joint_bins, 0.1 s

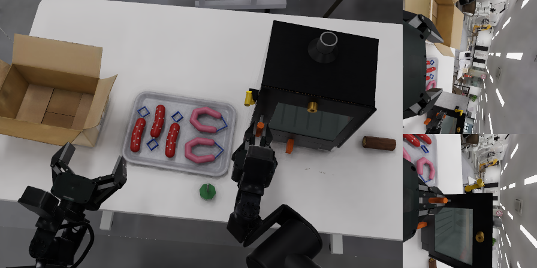R joints -14 -17 57 -82 -30 -8 -52, 483 -48 128, 96 -4 -26, -5 -100 0, 14. L joints 30 1 9 -103 13 -17 -19, 377 261 181, 99 -13 -3, -13 -98 15, 107. Camera 153 21 894, 37 6 -93, 17 -99 0

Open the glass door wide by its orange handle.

131 121 130 120 128 129 130 21 128 128 128 128 128 128 128 255
